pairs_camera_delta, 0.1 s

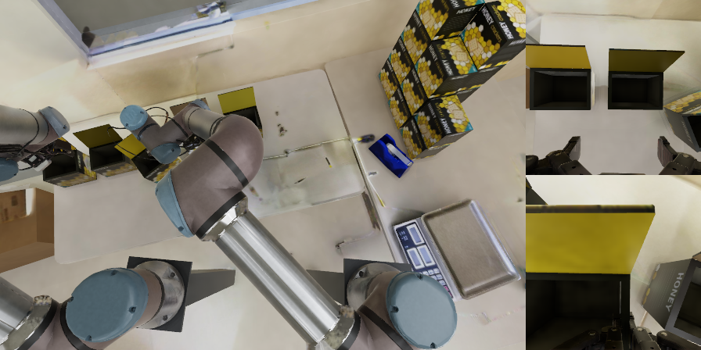R -373 -100 1145, 2 23 97, 79 -60 13, 9. L -685 -58 983, 10 24 96, 96 -26 -4, 88. Camera 1192, -3 -30 -95

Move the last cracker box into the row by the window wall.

R: position x=-11 y=-33 z=+24 rotation rx=+0.6 ry=+5.5 rz=+17.7 grip=-9 | L: position x=+0 y=+0 z=+0 grip=-1
